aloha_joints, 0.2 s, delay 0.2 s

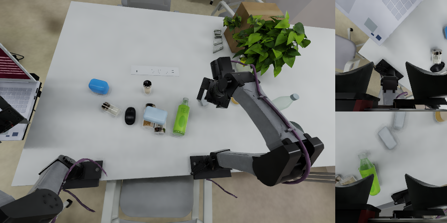R joints 10 82 68 -59 15 29, 277 -290 141, 31 -20 -93, -38 -92 7, 86. L joints 44 60 69 -74 0 -1, 135 441 213, 30 29 -91, 70 -71 1, 87. Camera 7 3 707, 36 -14 -92, -5 -99 14
[0.773, 1.043, 1.197, -1.298, 0.001, -0.009, 1.00, 0.172, 1.439, 1.182, -1.028, 0.259, 0.511, 0.99]

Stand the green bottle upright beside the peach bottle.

[0.773, 1.043, 1.197, -1.298, 0.001, -0.009, 1.00, 0.361, 1.751, 1.443, -1.365, -0.084, 0.661, 0.99]
